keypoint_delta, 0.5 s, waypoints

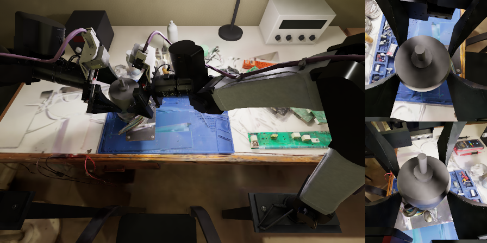R -143 385 302, -97 20 10, 11 2 99, 87. L -184 381 303, 85 52 8, 9 1 -100, 87. Camera 524, 0 87 50, 100 0 0

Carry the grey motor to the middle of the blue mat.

R563518494506506543499508461 L567487511502495550509485468
